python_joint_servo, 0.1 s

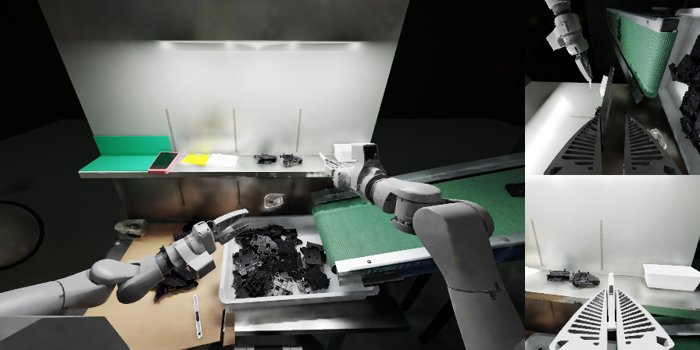R joints -88 -15 4 -138 20 -57 0, 396 -206 432, 96 17 -24, 18 -98 2, 12. L joints 65 59 60 -82 49 -25 45, 287 78 292, 58 -81 10, 4 -9 -99, 39. Base. Camera -233 23 759, 86 -1 -51, 0 -100 0
right.servo_j([-1.543, -0.260, 0.071, -2.415, 0.342, -0.995, -0.007])
right.gripper.move(0.012)
left.servo_j([1.126, 1.024, 1.039, -1.428, 0.849, -0.443, 0.793])
left.gripper.move(0.039)
base.move(0.000, 0.000, 0.000)

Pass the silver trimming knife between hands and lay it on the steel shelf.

right.servo_j([-1.442, -0.186, 0.001, -2.351, 0.305, -1.070, -0.117])
right.gripper.move(0.000)
left.gripper.move(0.041)
